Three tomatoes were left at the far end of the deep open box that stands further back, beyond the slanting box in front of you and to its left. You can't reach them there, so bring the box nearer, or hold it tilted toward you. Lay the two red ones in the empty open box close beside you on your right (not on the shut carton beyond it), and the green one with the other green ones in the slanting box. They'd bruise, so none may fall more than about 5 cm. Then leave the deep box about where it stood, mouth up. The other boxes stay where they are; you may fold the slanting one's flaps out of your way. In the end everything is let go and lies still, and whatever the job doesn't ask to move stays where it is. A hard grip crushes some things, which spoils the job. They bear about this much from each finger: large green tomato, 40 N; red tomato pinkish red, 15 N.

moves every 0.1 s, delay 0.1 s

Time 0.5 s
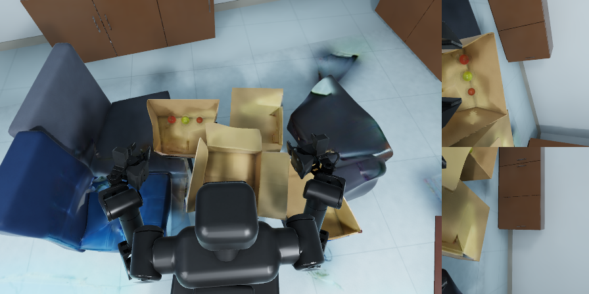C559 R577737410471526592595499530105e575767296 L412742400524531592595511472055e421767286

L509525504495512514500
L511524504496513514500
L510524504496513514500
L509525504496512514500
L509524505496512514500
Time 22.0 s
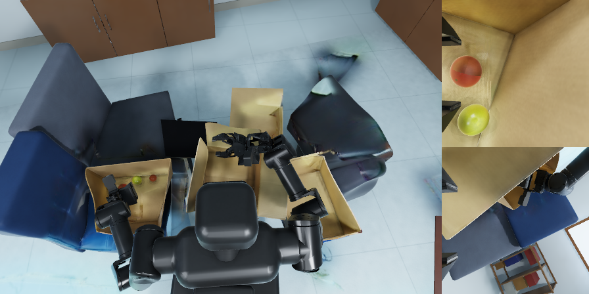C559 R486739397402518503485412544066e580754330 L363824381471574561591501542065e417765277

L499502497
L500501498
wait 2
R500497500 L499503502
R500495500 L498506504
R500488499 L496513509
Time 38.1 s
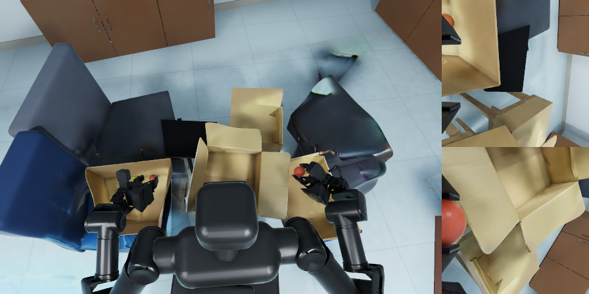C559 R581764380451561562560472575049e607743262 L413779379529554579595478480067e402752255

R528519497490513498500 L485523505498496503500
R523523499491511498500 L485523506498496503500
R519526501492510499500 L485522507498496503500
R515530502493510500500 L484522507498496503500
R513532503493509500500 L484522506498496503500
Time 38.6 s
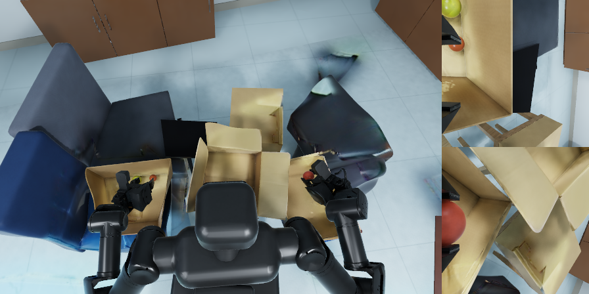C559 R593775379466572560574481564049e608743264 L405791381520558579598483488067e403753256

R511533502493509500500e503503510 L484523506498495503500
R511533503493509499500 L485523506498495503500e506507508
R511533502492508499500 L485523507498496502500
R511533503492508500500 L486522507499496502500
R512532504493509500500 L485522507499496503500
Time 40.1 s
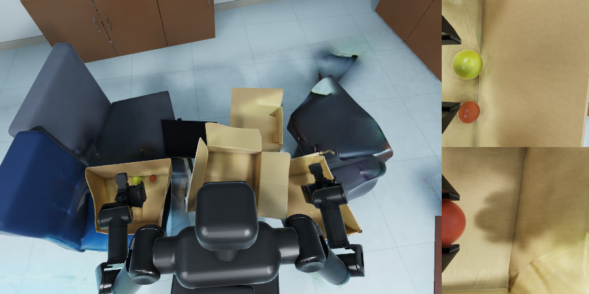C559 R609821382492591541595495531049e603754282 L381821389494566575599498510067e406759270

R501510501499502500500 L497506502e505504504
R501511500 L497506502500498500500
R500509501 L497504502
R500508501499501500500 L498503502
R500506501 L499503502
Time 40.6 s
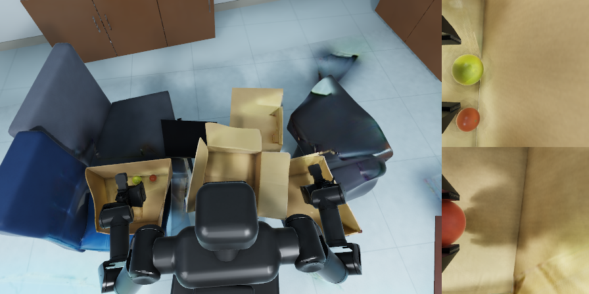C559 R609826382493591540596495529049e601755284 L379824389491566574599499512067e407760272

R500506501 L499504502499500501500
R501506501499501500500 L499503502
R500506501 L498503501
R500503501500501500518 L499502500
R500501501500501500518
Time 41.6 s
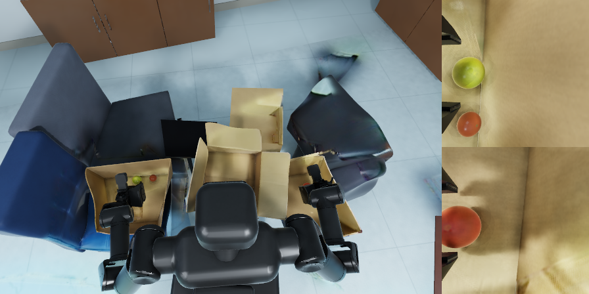C559 R609829382493592539596496528065e600756285 L378826390491567574599500512067e407760273

hold
hold
hold
hold
hold
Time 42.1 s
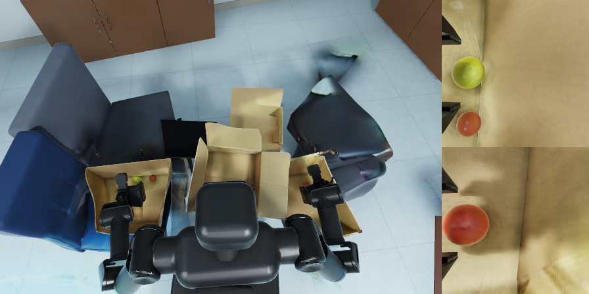C559 R609829382493592539596495528065e600756285 L378826390491567574599500512067e407760273

hold
R500498500 L500503503
R499496501 L500505506
R499490501 L499512511
R498485502 L498517515
R498479503 L499519516500499500494
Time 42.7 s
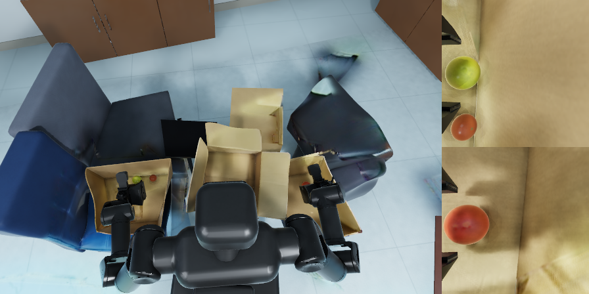C559 R609827382493592538596495528065e601755285 L378828393491567574599501512067e407760277

R497475502 L499519516500499500494
R496472502 L499518514499499499494
R496472502 L498515512
R494472502503497500500 L499510508
R494472502504496500500 L500508505
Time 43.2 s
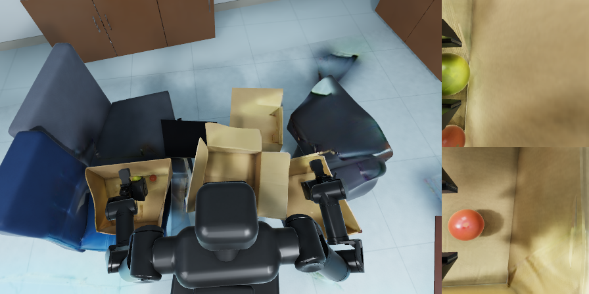C559 R608815383493592539596495528065e604753285 L377836401490567574599500513061e409761287

R492474499505494500500 L500505501500500500494
R491474499506492500500 L500502500500500500494
R490474497506491500500 L500501499500500500488
R490474497507491500500 L500502499500500500488
R490475497507491501500 L500502499499500500488
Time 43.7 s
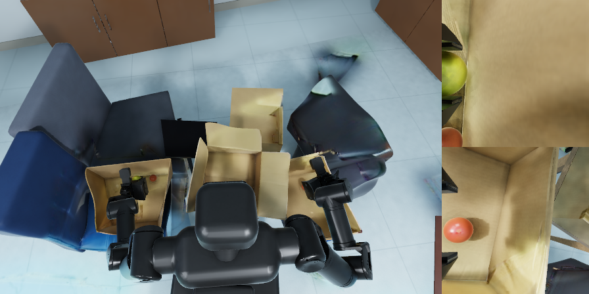C559 R603801383487588547592493539065e607749279 L376837402490566574599500513053e409761289

R490475496507491501500 L501502498499500500488
R491474496507491500500 L501502498499500500494
R490475496507491500500 L500502498500500500494
R490475496506492500500 L500502498500500500494
R490475496506492500500 L500502499500500500504
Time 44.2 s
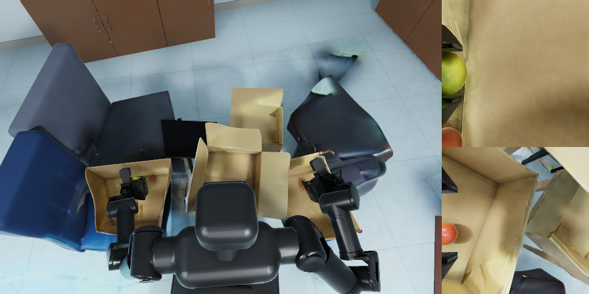C559 R598789381478581554584488552065e609745271 L376837402490566574599500513052e409761289

R490474497507491501500 L501498497
R490475497507491501500 L501495496
R491476497507492501500 L500487493
R490475497507491501500 L499478491
R488476497507491501500 L499469491
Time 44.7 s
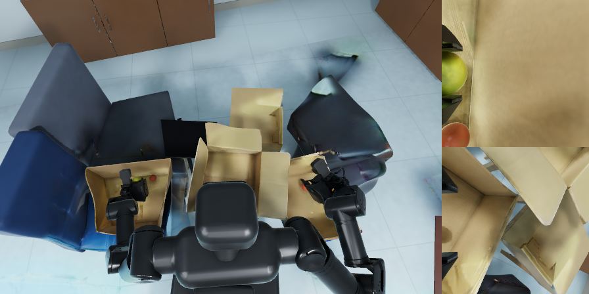C559 R593776380467574559575483564065e610743265 L378835399491568573599500513052e409761285

R486478498507491500500 L501465490
R483481499508491501500 L504464491502501499500
R481483501508491501500 L508465493502503498500
R478486501508491501500 L512466496503504498500
R475487502508490501500 L516466497504505497500e501499487
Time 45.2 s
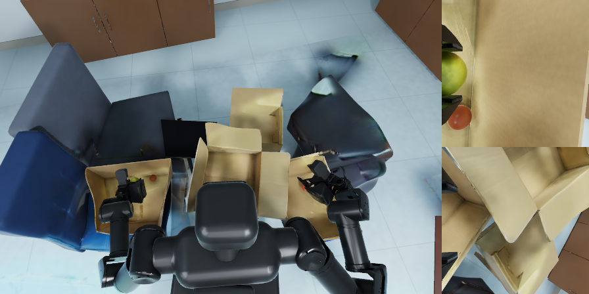C559 R586766379456565562564474572065e608742262 L381821393494568573599498510052e406760275

R474488502508489501500 L519467498504505496500e502500488
R474488503508489501500 L518467498504505496500
R475488503507490502500 L519467498504505496500
R474488503507490502500 L518468498503505497500
R474487504508489501500 L519468498503505496500
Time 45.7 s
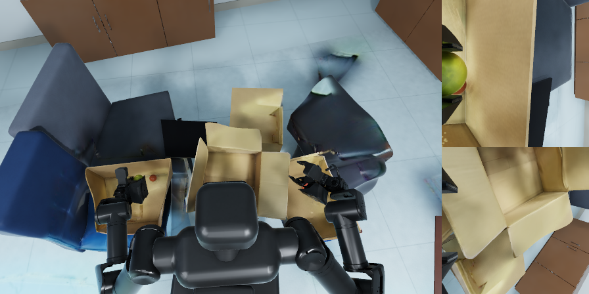C559 R573759380444556561551465579065e608743262 L391807391505564576600491501052e406759269

R474487504508489501500 L519467498504506496500
R475487504508490501500 L519468498504506496500
R475487504508490501500 L519468497503505497500
R475487504508489501500 L520468498503505497500
R474487504508489501500 L520467499504505496500
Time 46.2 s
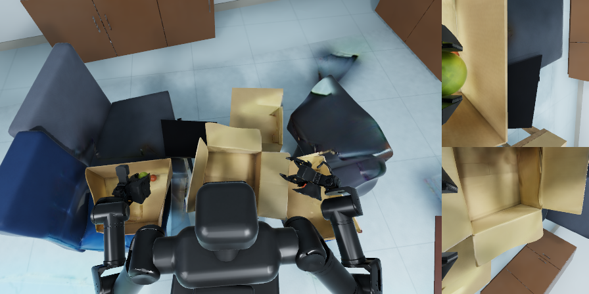C559 R561753381432546557536454581065e608744266 L401794389517561578598484492052e405757266

R474487504508489502500e499507515 L521469499504506495500
R474487504508489502500e499508517 L522470500504506496500
R475487505509490501500 L523471502504506496500e504504506
R475487505509490501500 L524470504504506495500e504505510
R474487505508490501500 L523469506505506495500
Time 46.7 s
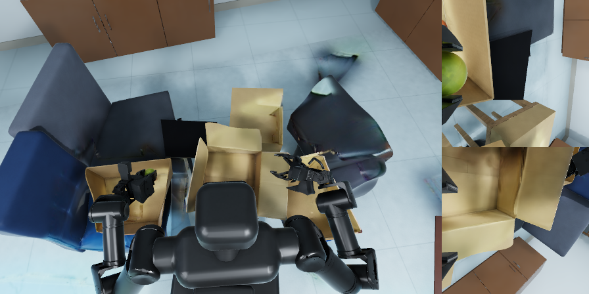C559 R549747382421537549522443579065e609747274 L413781388530556578595476481052e405758267

R474488506507491501500 L524469505505507495500
R474488506507491501500 L524470504504507495500
R474489507506492501500 L524470505504506495500
R474489508506493500500 L524470505505506495500
R473489508506492500500 L525470504505506495500
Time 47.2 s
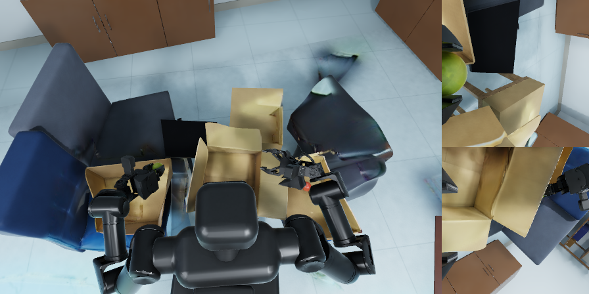C559 R536742384414531540512435575065e609748284 L425769390543548576590469469052e406759273

R473489507506492501500 L525471504504507495500
R473490508506493501500 L525470504504507495500
R473490508506493501500 L525471504504507495500
R473489508506493501500 L526471504504506495500
R473489508505493501500 L525471504504506495500e496497515
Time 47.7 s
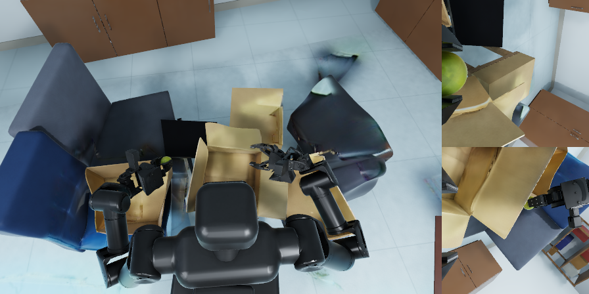C559 R524738387409527532503428569065e607750296 L437757391555540573583463457052e407760280

R473488507505492501500 L526470503505507495500e492495514
R473488507506492501500 L523473503504506495500
R473488508506493501500 L525473503504506495500
R473489508506493501500 L525472504504507495500e496495518
R473489507506492501500 L525472503504507495500e492493517
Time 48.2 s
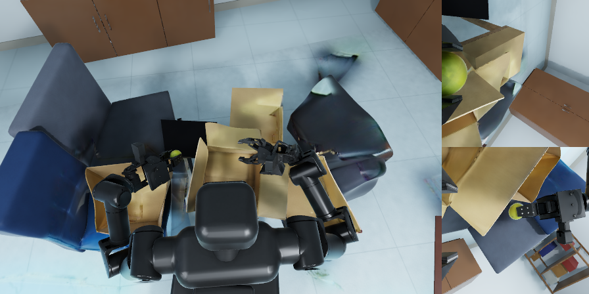C559 R511733390405523523496422562065e601752309 L450745392567531568574459446052e407760288

R473489507506492501500 L524475504503506495500
R472488508506493501500 L527476504503506495500
R472488508506493501500 L529478504503506495500e500496517
R472488507505493501500 L530480504504505495500e498495514
R475489506505493501500 L528484504503505496500
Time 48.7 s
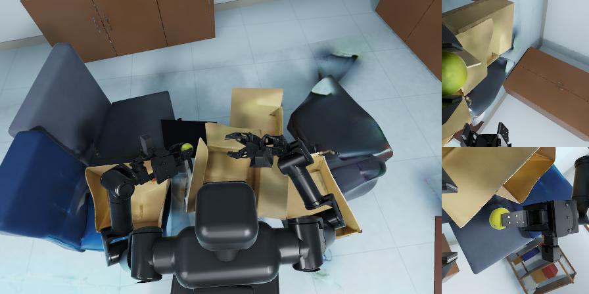C559 R498729393403520513490416553065e593752321 L463735394576522561564456437052e406758297

R479491505504494501500 L525486503502505497500
R484493505503496501500 L519486504502503497500
R490495502502498501500 L511491502502502498500
R492495501502498500500 L509492501e496496504
R492496501502498500500 L508492503502501499500e495496505
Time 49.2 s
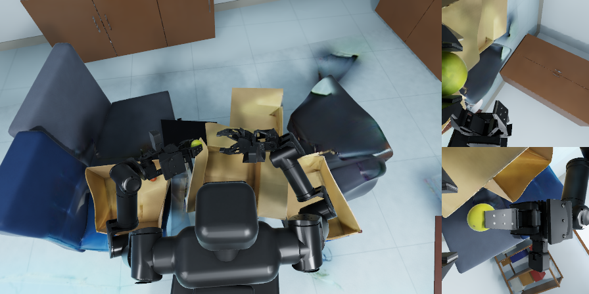C559 R491727395402519507487413548065e587751329 L473730396580518557559455432052e408758302

R491496502502498501500 L509491502502502498500
R493497501501498501500 L507493502
R494496501 L507492502501501498500
R495496500501498500500 L505493502
R494497500 L505493501
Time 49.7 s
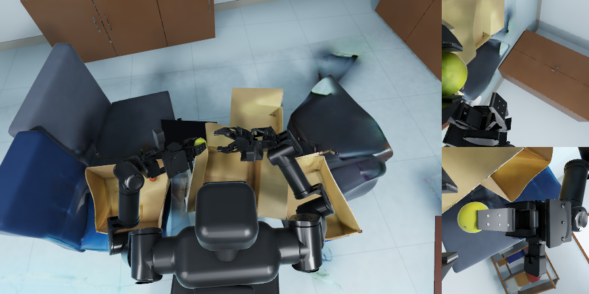C559 R489726395402519505486412546065e585751331 L477729397582516556556455431052e408757304

R494497501 L505493501502501499500
R494497500501499501500 L505493501
R496497500 L502495502
R498498500 L500495502
R498498500 L500496501
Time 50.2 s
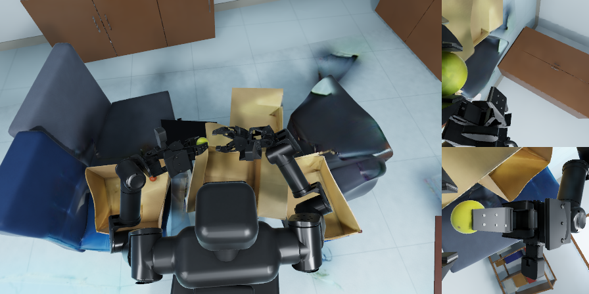C559 R487725396402518504485412545065e583750332 L479728397582515555555455430052e409758305

R498498499 L500495501
R498498499 L500496501
R499498499 L500496501
L500496501
L500497500
hold
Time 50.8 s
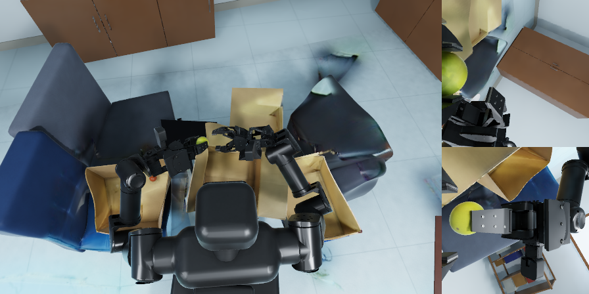C559 R487725396402518504486412544065e583750333 L479727397582514555555455429052e409757305

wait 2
R495502500500500500494
R490503499500500500494
R481506498
R475508498
R474507498
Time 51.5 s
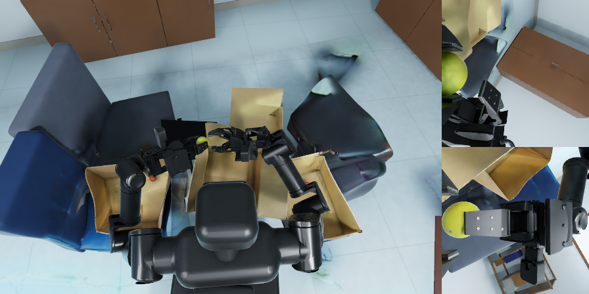C559 R482726395402518504486411544060e580751333 L479727397582514555555456429052e409757305

R477506500
R483504501
R489503501e500495506
R495502502500500500494e504495505
R500503501500500499494
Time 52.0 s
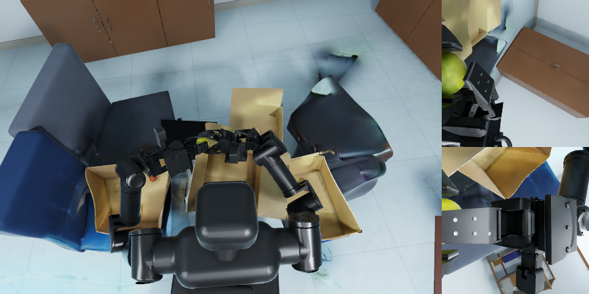C559 R472727394402517504486411544059e576752334 L479727397582514555555456429052e409757305

R501502501500500499488
R502502501500500499488
R501502501500500499488
R501501501500500500489
R501501501500500500494
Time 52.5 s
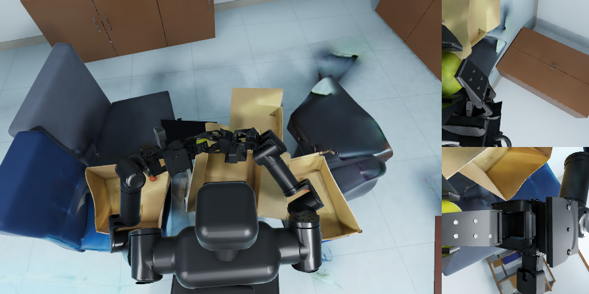C559 R472728394402518503486411544049e576751335 L479726397582514555555456429052e409757305

R501501501500500500494
R501501501500500499494 L500501500500500500516
R501501501500500499504 L500501500500500500516
L500501500500500500513
hold
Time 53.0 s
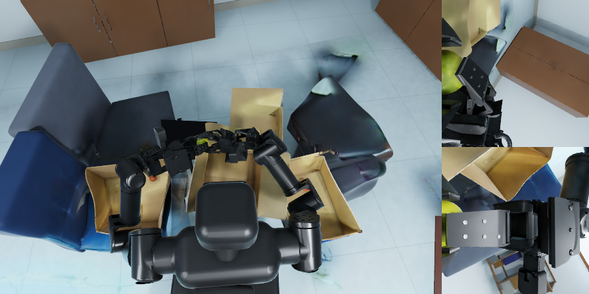C559 R473728395402518503485412544048e576751335 L479726397582514555555456429064e409757305

hold
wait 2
R502499499 L497500498
R504499499 L494499497
R509499498499501500500 L486497493
R513501496498502499500 L481496488
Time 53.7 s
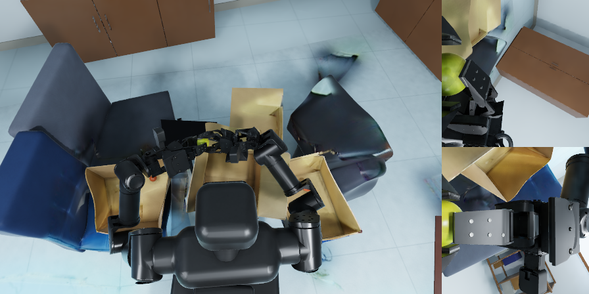C559 R474728395402519503485412544048e577751335 L477726396582514555555456429066e408757303

R517505493496503497500 L475497486
R520508491495504496500 L472497484e479493480
R520511488493505494500 L470502486499498501494e479492477
R520514485492506493500 L472507489499497502494
R519514483492507493500 L474514492498496504490
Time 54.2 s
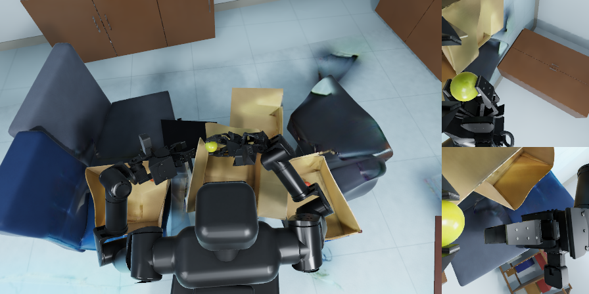C559 R482731391404527508481417553048e585752329 L465726389582515556556455430064e400755294

R519516483492507493500 L475519494498495505493
R519516483491507492500 L475523495498494506500
R519516484491507492500 L476525496498494506500
R519515484492507492500 L476525496498494505500
R519516483492507492500 L476525495498494505500
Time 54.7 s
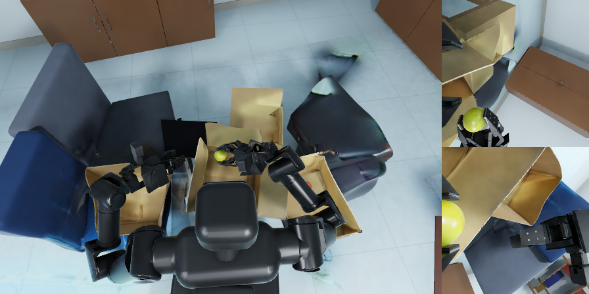C559 R492739385410542515478429567048e594752320 L453737385575524562566458437056e397754282

R518516483491507492500 L476525495498494506500
R518516483491507492500 L476525496498494506500
R518515484492507492500 L476525496498494506500
R519515483492506492500 L476525495497494505500
R519515483491506493500 L477524495497494505500
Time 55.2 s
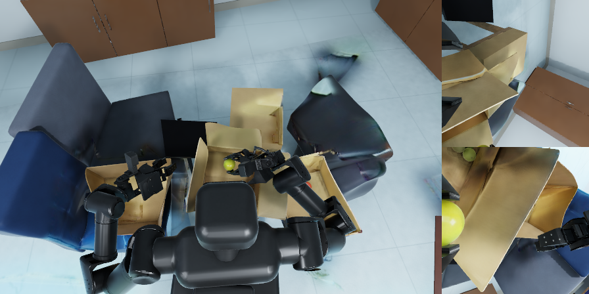C559 R502747378420557519477443579048e601750313 L441749383565533568576463446056e397753271

R519516484491507493500 L476524496498494506500
R517517485492507492500 L476525495498494506500
R516517486492507492500 L477525495498494505500
R511519488491506492500 L477525495498494505500
R508521491492506493500 L476526495497493505500
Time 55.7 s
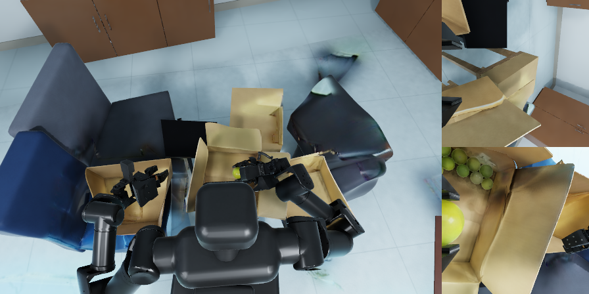C559 R511755372432571519481458589048e606748310 L430762380554542573584469455056e398751261

R503523496493505493500 L476526495497493505500
R501526499493505493500 L476525496498494505500
R499527502492505494500 L477527498498494505500
R497528502492505494500 L479528499497494505500e507503494
R497528503493505494500 L484530502497495505500e507505499
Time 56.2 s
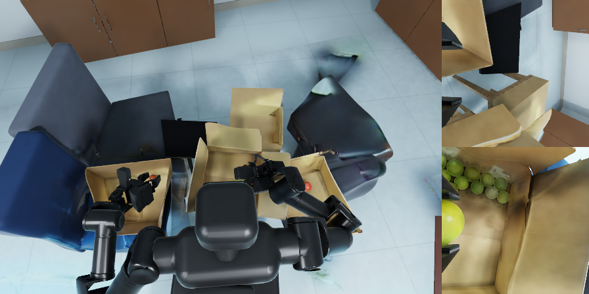C559 R513767371443581516486472595048e605747314 L418774378541549577591476466056e399749255

R497527503493505494500 L487530506498495504500
R496527503493505494500 L489530510498495504500
R495527503494504495500 L489531510498495504500
R493527503495503496500 L490531511498495504500
R493527503496503497500 L490532511498495504500
